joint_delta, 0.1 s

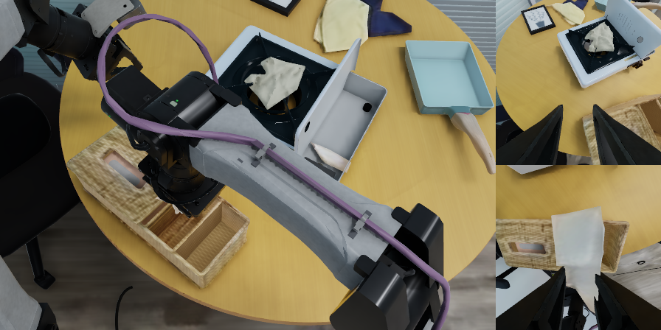R joints 59 123 121 -80 4 88, 243 105 175, 13 9 -99, -49 -86 -14, 32. L joints 8 105 96 -55 34 47, 443 238 222, 44 -49 -75, -74 -68 1, 40. Camera -17 6 749, 49 2 -87, 15 -99 6

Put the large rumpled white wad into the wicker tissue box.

R508528544465483526497 L500500500500500500501
